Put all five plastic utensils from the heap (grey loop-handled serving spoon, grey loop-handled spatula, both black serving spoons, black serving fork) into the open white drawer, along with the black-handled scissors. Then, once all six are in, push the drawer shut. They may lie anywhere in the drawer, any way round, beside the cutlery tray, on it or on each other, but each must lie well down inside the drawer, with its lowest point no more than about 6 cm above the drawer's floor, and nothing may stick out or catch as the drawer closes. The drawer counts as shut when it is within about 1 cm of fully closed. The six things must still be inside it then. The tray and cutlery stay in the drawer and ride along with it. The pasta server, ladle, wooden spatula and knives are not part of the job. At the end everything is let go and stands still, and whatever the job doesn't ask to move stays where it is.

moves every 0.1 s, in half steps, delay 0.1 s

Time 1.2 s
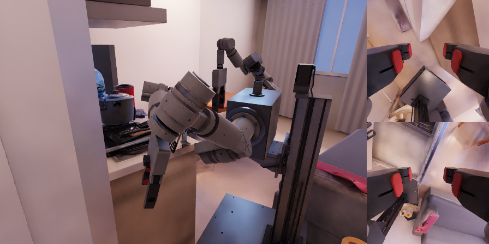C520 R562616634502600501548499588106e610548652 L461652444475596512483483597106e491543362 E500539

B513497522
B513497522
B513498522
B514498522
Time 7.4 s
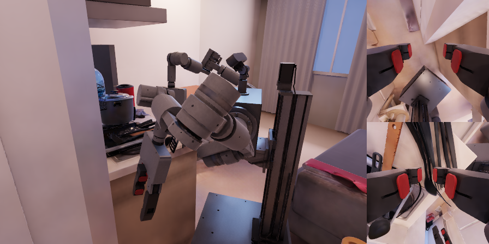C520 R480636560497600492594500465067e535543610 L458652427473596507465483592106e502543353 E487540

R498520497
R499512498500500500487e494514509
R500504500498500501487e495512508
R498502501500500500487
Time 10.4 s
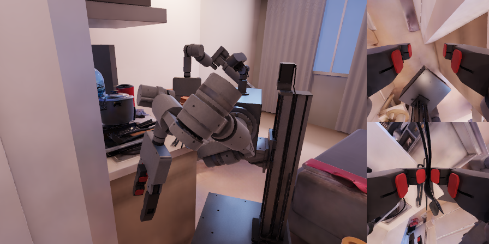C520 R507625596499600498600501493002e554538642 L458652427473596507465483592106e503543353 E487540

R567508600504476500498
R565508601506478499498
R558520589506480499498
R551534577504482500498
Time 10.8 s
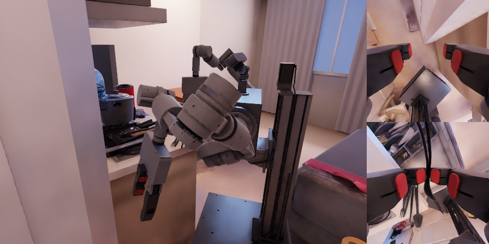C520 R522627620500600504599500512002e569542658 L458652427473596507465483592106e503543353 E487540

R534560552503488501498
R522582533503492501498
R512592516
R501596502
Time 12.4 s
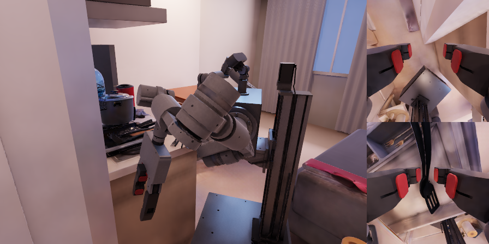C520 R528670628499600506598500519054e578556669 L458652427473596507465483592106e502543353 E487540

R500490500500500500540
R500490500499500498524
R500496500499500498510
Re507488496
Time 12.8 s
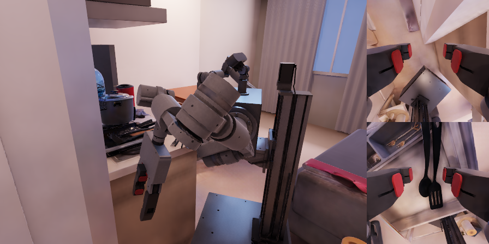C520 R528668628500600505598500518106e579555669 L458652427473596507465483592106e502543353 E487540

Re508488498
hold
hold
hold
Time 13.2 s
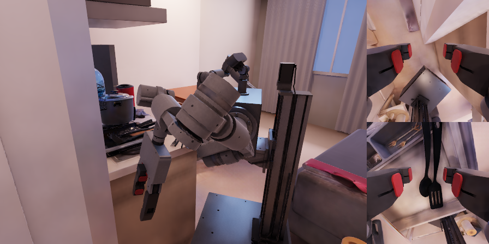C520 R528667628499600505598500519106e579553668 L458652427473596507465483592106e502543353 E487540

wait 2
R502488499
R502474499
R501446502
R501420502
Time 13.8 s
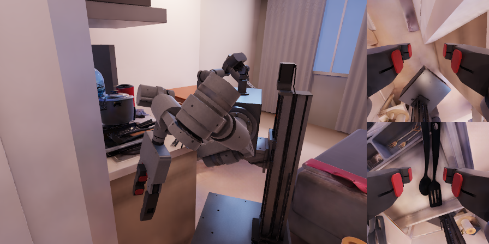C520 R528662628500600505598499518106e580550667 L458652427473596507465483592106e502543353 E487540

R501398502e519454481
R502386499e518448475
R500388484
R496390470499502498500
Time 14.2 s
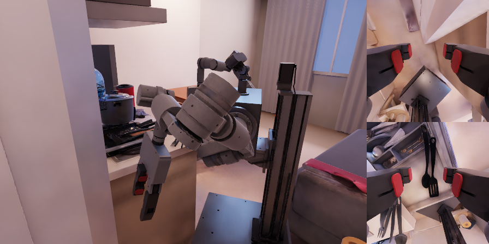C520 R528639627500600505598499518106e580541662 L458652428473596507465483592106e502543353 E487540

R488414442498506497500
R481436418497508495500
R476464400496510493500
R474484389495512491500
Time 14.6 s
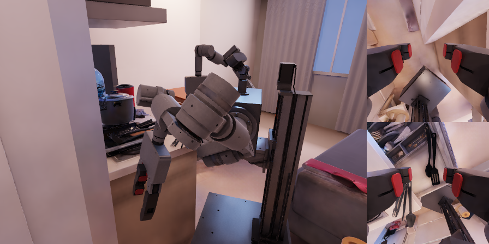C520 R524624611503600502599497512106e571532650 L458652428473596507465483592106e502543353 E487540

R474496385495512491500
R474500385496512493500
R472502386496510493500
R471502384495510491500
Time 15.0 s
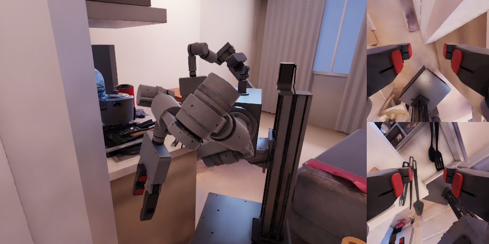C520 R519623590508600499600492504106e559529636 L458652428473596507465483592106e502543353 E487540

R473502383496512490500
R474502385496512490500
R476502400496510493500
R480502414497508495500
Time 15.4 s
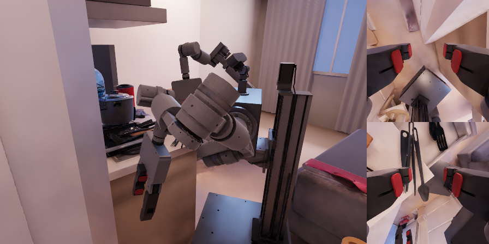C520 R512623562515599493599485495106e546531615 L458652427473596507465483592106e502543353 E487540

R486502443498506497500
R493502465
R496500486
hold
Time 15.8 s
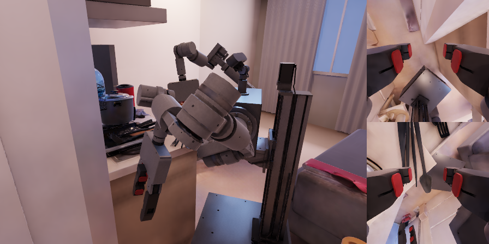C520 R510623553516598492598484493106e542533606 L458652427473596507465483592106e502543353 E487540

hold
hold
R498508489500502500500
R496514479500504500500
R494526464501508497500
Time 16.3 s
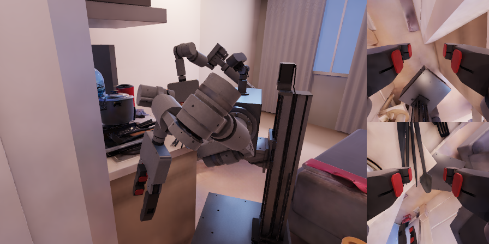C520 R510624551516598491598483492106e542533603 L458652427473596507465483592106e502543353 E487540

R493534450501510497500
R493538446500510500500
R494538448500510500500
R494532464500506500500
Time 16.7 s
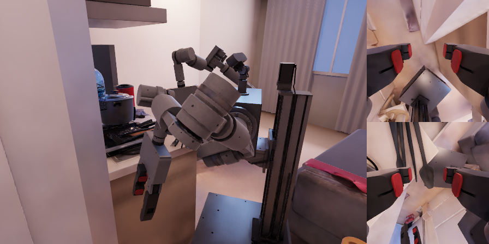C520 R508632540516598490597482484106e539537598 L458652427473596507465483592106e502543353 E487540

R496524479500504500500e483524492
R498522489e483524503
R498522497
R501516509
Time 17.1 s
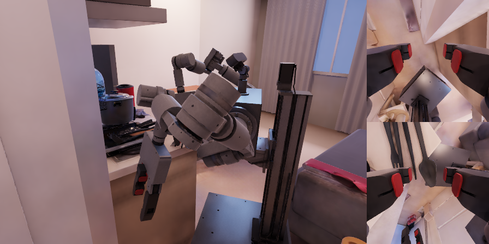C520 R508637537516598490597482482106e537540598 L458652427473596507465483592106e502543353 E487540

R503510520
R503504528
R506500534
R507500535
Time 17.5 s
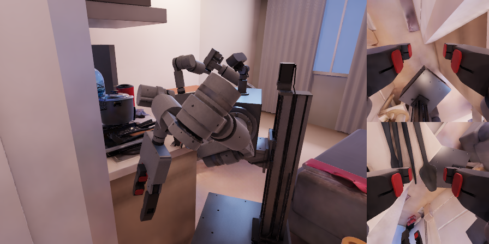C520 R509638543516598490597482482106e536540603 L458652427473596507465483592106e502543353 E487540

R506500536e500506538
R505498535e500508538
R506500536
R503494528
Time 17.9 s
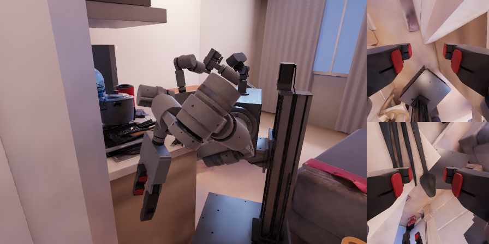C520 R510638550516598490597483482106e537540611 L458652427473596507465483592106e502543353 E487540

R503486520
R502464511
R500446504
R499460522495500503500
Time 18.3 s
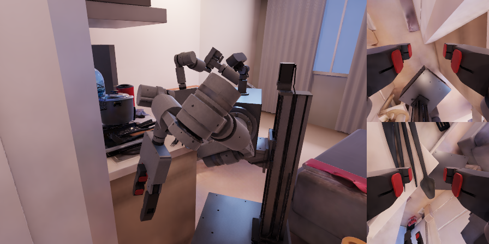C520 R510633553516598490597482481106e539539615 L458652427473596507465483592106e502543353 E487540

R497478542490502506500
R494492571485506509500
R494500595479508512500
R493502609473508514500
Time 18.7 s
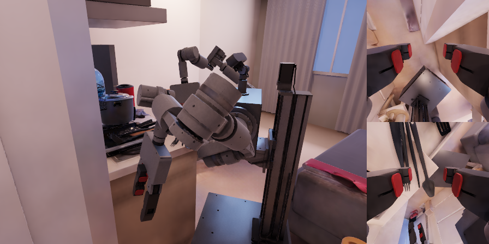C520 R509628567509597479597487481106e549539635 L458652427473596507465483592106e503543353 E487540

R492502619472508515500
R492502622472510515500
R493504623472510515500
R492504622473510517500
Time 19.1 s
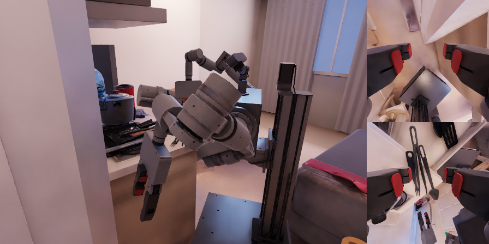C520 R508629589498592461597493478106e567548661 L458652427473596507465483592106e503543353 E487540

R493504621473510517500
R496504603475508513500
R496504586480508510500
R497502558488504507500
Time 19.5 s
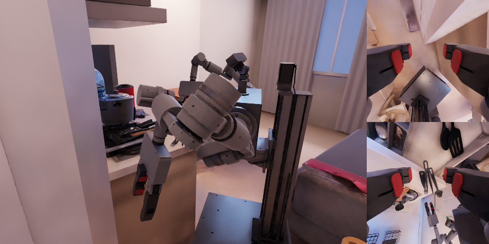C520 R507630615485581444596499472106e587562674 L458652427473596507465483592106e502543353 E487540

R500502535491502505500
R499500514
hold
hold
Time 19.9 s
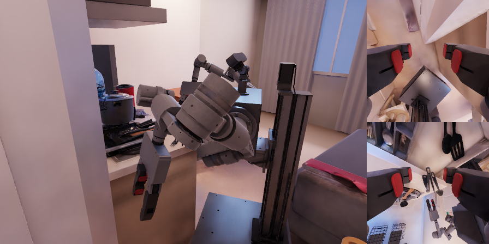C520 R507630619482579441596500471106e591565675 L458652428473596507465483592106e502543353 E487540

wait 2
R501504497494500501494
R499508494488500503494
R496520486474502507488
R495526480462502511493
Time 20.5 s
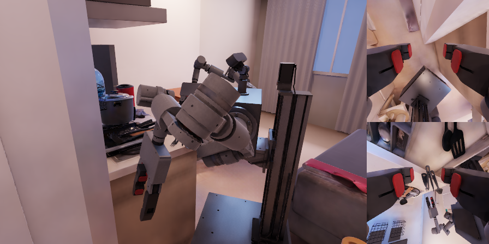C520 R506632617480571433596500472074e593569676 L458652427473596507465483592106e502543353 E487540

R495532477456502513494
R493532476454502514487
R495528480466504509506
R497524483477502505487
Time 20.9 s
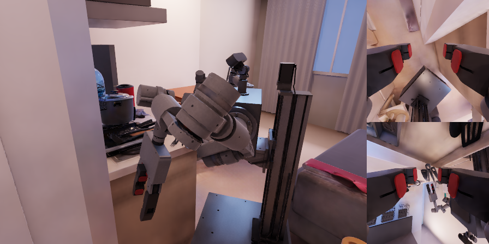C520 R505639613474547415595499470043e596578678 L458652427473596507465483592106e502543353 E487540

R496522486488500503511
R498524485494500501492
R498520485
R497518488500500500508
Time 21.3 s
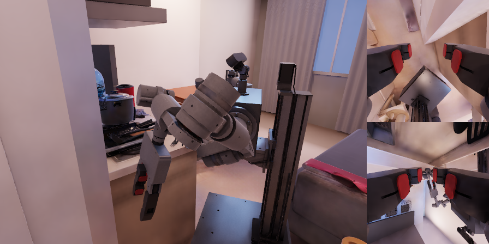C520 R504642610472541413595500470051e595582678 L458652427473596507465483592106e502543353 E487540

R499510494500500500487
R499502498500500500487
R500500500500500500487
R500500500500500500487
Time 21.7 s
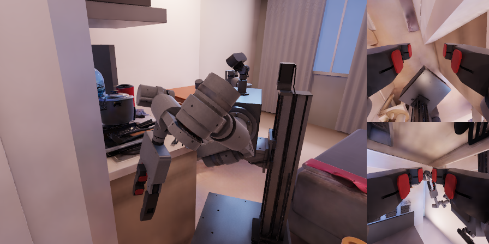C520 R504644609472541413595500470027e595582678 L458652427473596507465483592106e502543353 E487540

R500500500500500500489
R500500500500500500487
R500502500500500500496
R500500500500500500493
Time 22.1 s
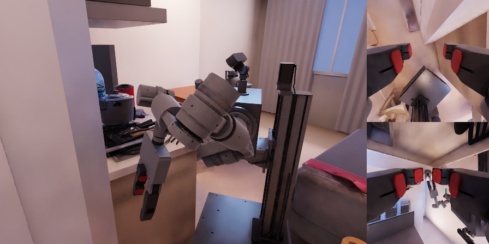C520 R504644609472541413595500470010e595582678 L458652427473596507465483592106e502543353 E487540

hold
hold
hold
R501498513
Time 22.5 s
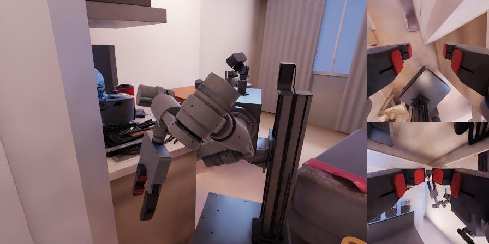C520 R504644609472541413595500470002e595582678 L458652427473596507465483592106e502543353 E487540

R504496526
R505480527502502499498
R503462528504504500498
R502440527506508499498
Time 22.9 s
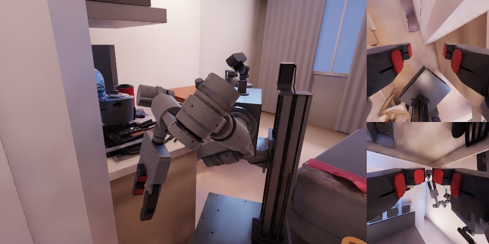C520 R505642614472542413595499469002e595582678 L458652427473596507465483592106e502543353 E487540

R504424526506510499498
R503440520504506500498
R503462512504504500498
R500482504
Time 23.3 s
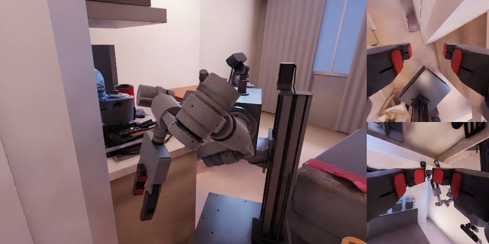C520 R505628618468545417593500464002e601577678 L458652427473596507465483592106e502543353 E487540

R501496502
hold
hold
R508498509
R516494518
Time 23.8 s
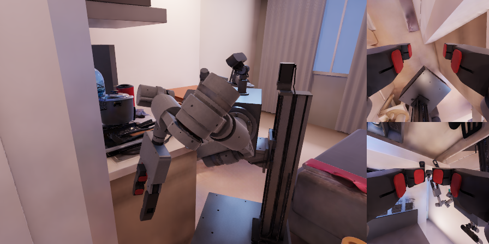C520 R506627619468546417593499463002e603577678 L458652427473596507465483592106e502543353 E487540

R536488539
R554484558
R569480575503506498498
R574476584509512495498
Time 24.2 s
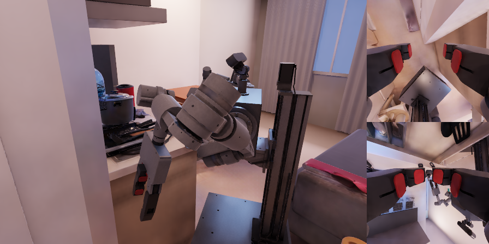C520 R516624630467547418593500462002e607576677 L458652427473596507465483592106e502543353 E487540

R575474590515522491498
R575474590522530487498
R569480584522530487498
R563486577521528488498
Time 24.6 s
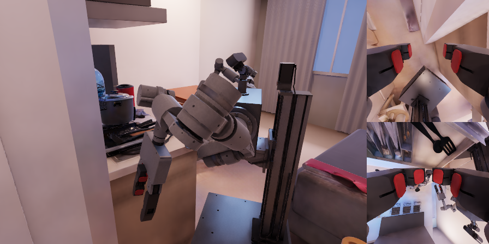C520 R530620647459559431585498447002e618576675 L458652427473596507465483592106e503543353 E487540

R545508555521522488498
R530532533519516489498
R509562506517510490498
R493588485516504488498
